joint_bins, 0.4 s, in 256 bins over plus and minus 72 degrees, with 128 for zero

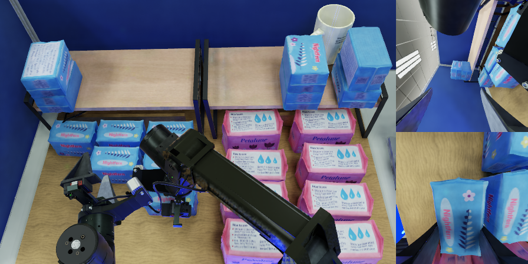R joints 50 143 140 -72 -2 -41, 342 109 77, 9 20 -97, 100 1 10, 58. L joints -35 56 21 38 -48 85, 321 242 240, 98 21 -3, 0 -14 -99, 89. Camera 5 -5 859, 54 8 -83, 5 -100 -6

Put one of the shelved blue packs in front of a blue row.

128 128 128 128 128 128 211 173 146 148 118 173 59 255
